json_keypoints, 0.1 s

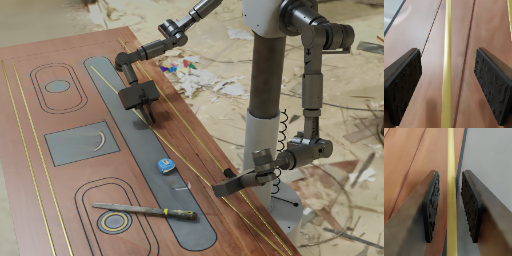R 545 -38 33, -13 75 -64, 99 17 0, 18. L 450 472 41, 16 -75 -64, -98 -21 -1, 44. Base. Camera 1135 1838 1370, -32 -76 -57, -92 39 0
{"right": {"points": [561.4, -127.9, 110.0, 526.7, -40.9, 32.7, 563.8, -34.4, 32.5]}, "left": {"points": [430.7, 561.8, 118.3, 419.2, 465.4, 41.0, 481.5, 478.6, 41.5]}, "base": [0.0, 0.0, 0.000]}

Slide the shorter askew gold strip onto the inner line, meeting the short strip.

{"right": {"points": [562.1, -127.5, 107.9, 527.4, -40.4, 30.5, 565.1, -33.9, 30.5]}, "left": {"points": [430.7, 562.1, 115.2, 419.0, 465.7, 37.7, 481.8, 479.0, 38.2]}}
